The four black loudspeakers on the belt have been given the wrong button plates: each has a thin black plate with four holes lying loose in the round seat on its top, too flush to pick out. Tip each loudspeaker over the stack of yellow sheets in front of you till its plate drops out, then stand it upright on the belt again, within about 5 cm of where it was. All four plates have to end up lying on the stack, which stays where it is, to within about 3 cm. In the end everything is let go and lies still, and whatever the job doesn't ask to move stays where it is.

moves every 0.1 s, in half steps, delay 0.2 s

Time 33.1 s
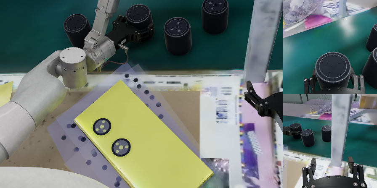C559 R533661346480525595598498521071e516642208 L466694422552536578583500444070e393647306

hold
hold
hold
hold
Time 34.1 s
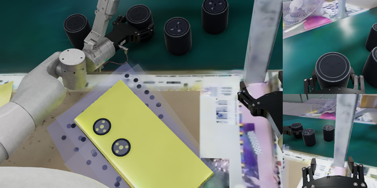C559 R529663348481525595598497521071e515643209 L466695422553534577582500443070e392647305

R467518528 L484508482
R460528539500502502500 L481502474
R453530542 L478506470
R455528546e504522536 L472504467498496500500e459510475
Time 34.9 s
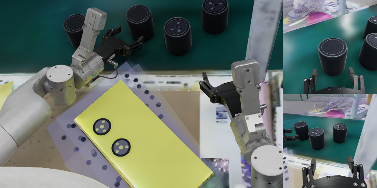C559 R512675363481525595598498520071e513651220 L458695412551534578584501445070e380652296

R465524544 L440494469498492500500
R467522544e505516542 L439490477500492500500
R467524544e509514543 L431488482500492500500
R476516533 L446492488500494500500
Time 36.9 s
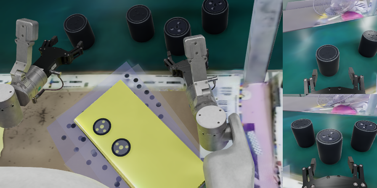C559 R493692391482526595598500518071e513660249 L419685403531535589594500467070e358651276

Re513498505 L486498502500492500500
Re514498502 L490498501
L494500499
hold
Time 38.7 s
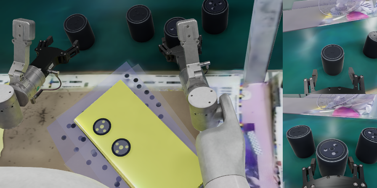C559 R490692403483526595598500518071e512660261 L416684403527535590596500472070e359652275

R498508514
R499506510
R501502506498500500460
R500500502498500500460
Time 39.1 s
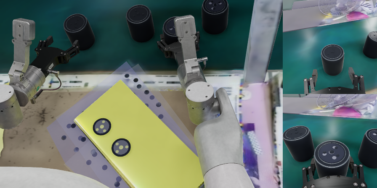C559 R489694407482526595598500518071e513659266 L416684403527535590596500472070e359652275

R500500500500500502460
R498500500500500502460
R498500500500500500460
R500488498
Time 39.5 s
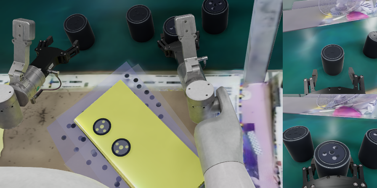C559 R489694407482526595598500518070e513659266 L416684403527535590596500472070e359652275

R502476498
R504458496
R505450493
R505456491e521498488
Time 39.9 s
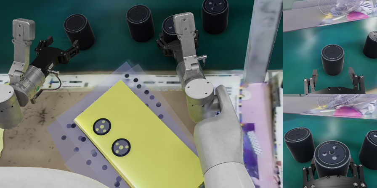C559 R489692407482527594598500519070e514659266 L416684403527535590596500472070e359652275

R505466493e519498492
R502482496
R500492498
hold
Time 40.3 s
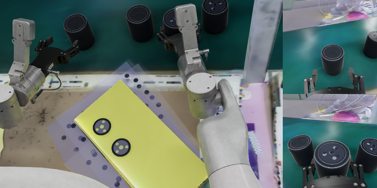C559 R490684406482527595598500518070e516659264 L416684403527535590596500472070e359652275

hold
R500496500
R500494500
R500494500
R500498500
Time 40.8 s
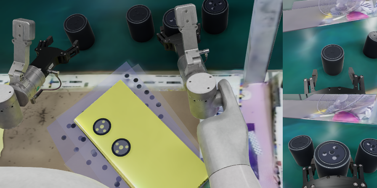C559 R490684406482527595598500518070e517659263 L416684403527535590596500472070e359652275

hold
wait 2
R492498485503492488490
R486494467505486475490
R472494451507484471490
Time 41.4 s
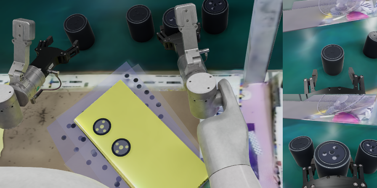C559 R489684405482526595598499519070e517659263 L416684403527535590596500472070e359652275

R461500442505484471490
R473504461502490484490
R474504463502490486490
R462502454506488479490
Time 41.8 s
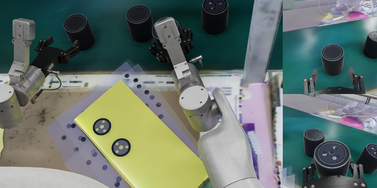C559 R483683396477526594594480529070e523658257 L416684403527535590596500472070e359652275

R463504458504490481490
R465506460506488479490
R461502456507486473490
R458506453507484473490
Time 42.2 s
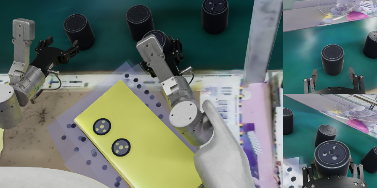C559 R477683388473527593588467535070e526657252 L416684403527535590596500472070e359652275

R463504458509484473490
R470504465511484471490
R472504469511484473490
R479504474509484473490
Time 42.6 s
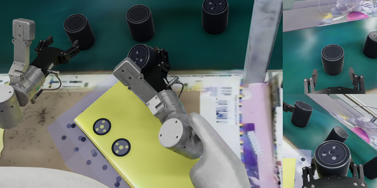C559 R469684380468526591575448541070e531655250 L416684403527535590596500472070e359652275

R482502480509484473490
R491498491508490483490
R493496493508490483490
R491496491510488479490
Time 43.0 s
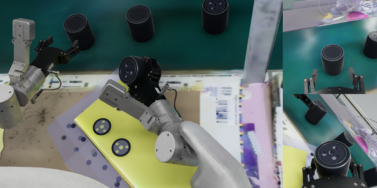C559 R464685374463527589559433545070e535653250 L416684403527535590596500472070e359652275

R493496495508490485490e506496501
R494496497508492483490e506496503
R493500493510490479490
R493500493508490483490
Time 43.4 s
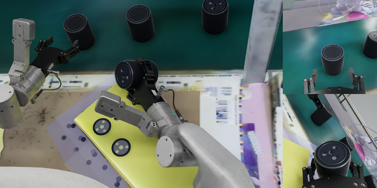C559 R462685372459527587546424545070e538651251 L416684403527535590596500472070e359652275

R496496496512488482490
R492494497515486476490
R498498498521484459490
R502498504530482444490
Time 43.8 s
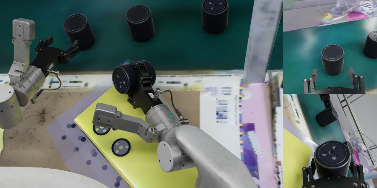C559 R460685370456527586531415543070e541649253 L416684403527535590596500472070e359652275

R505496505533482440490
R505494507533484442490
R505494507531484442490
R503494508531484442490
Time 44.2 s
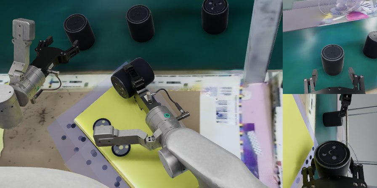C559 R460686369455527585490404525070e546646259 L416684403527535590596500472070e359652275

R503492508520490467490
R503492508507498491490
R505494507
R505494505
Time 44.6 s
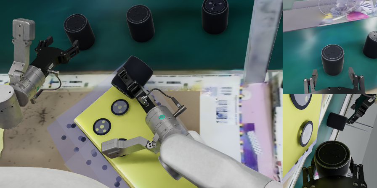C559 R460686369455527585460409507070e549643263 L416684403527535590596500472070e359652275

R503494506e495504495
R502494504e495504495
hold
hold
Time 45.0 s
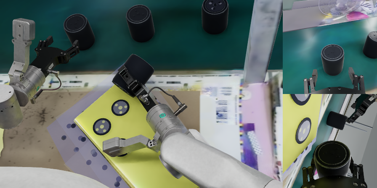C559 R460685370455527585459409507070e549643263 L416684403527535590596500472070e359652275

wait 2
R500498502485508530490
R500500502470518558490
R500502498465520566490
R498504496463520567490
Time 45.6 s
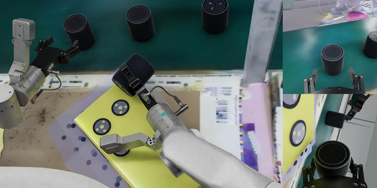C559 R460685371455526585473405515070e547644261 L416684403527535590596500472070e359652275

R500504498463520567490
R498502498463520567490
R500502498465522566490
R500502496465522566490
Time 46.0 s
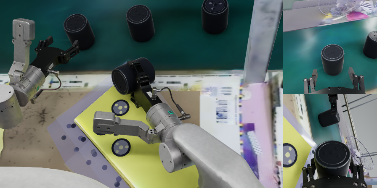C559 R460685371455527585525412541070e542649255 L416684403527535590596500472070e359652275

R511500509476520549490
R525498523485518530490
R539494540489518525490
R546494549489518525490e470514501
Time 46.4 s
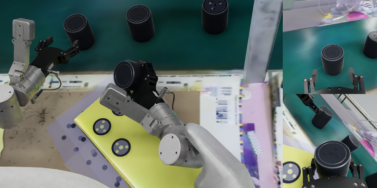C559 R462685372457527586562440550070e535652249 L416684403527535590596500472070e359652275

R530496533494510515490e478510501
R528494533495510513490
R538496546494512517490
R542492549496512517490
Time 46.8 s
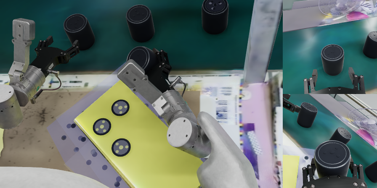C559 R469684379462527588575453547070e531655249 L416684403527535590596500472070e359652275

R538494550496514519490
R539498556495518523490
R525496539496512515490
R518498536496510517490
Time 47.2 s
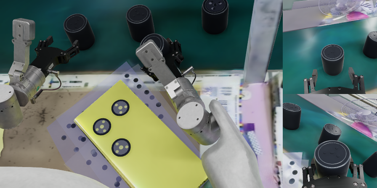C559 R478685389468527591585465541070e528656253 L416684403526535590596500472070e359652275

R523504544495516523490
R524506548495520525490
R515506545495518527490
R510510537495518529490
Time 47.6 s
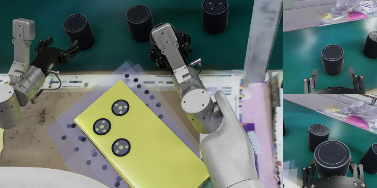C559 R483686397474528593592479532070e522658258 L416684403526535590596500472070e359652275

R508510533497520527490
R501514526498512518490
R498512520499506510490
R502506514
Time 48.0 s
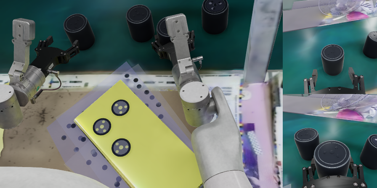C559 R485689403481527594598497520070e514659262 L416684403526535590596500472070e359652275

R499504510
R499508508
R499506506e514496513
R497506506e516496512
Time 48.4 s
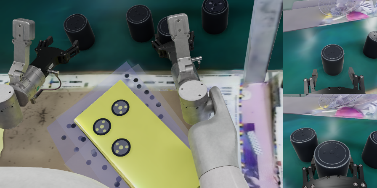C559 R486692406483528595598500518070e512659264 L416684403526535590596500472070e359652275

R501508506
R500508504
R500506502
R498500502502498500514
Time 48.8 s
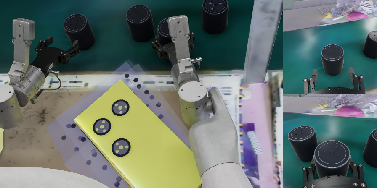C559 R486694406483527595598500518070e514659266 L416684403526535590596500472070e359652275

hold
hold
hold
hold
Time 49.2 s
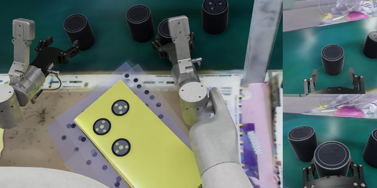C559 R486694407482527595598500518070e514659266 L416684403526535590596500472070e359652275

hold
R504506496
R507510489
R508512479
R509514473
R510510461
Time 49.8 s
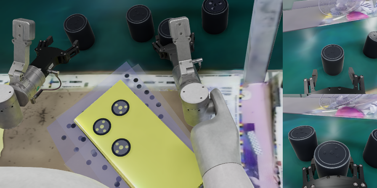C559 R486694406482526595598500519070e514659265 L416684403526535590596500472070e359652275

R510506450
R521504437498508500500
R532502430498514500500
R522506451498508500500
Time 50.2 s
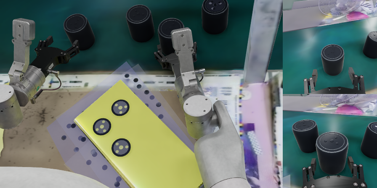C559 R487695398482526595598500518070e516659258 L416684403526535590596500472070e359652275

R538502479498508500500
R564488501500514500500
R550490500500512500500
R540494511500510500500
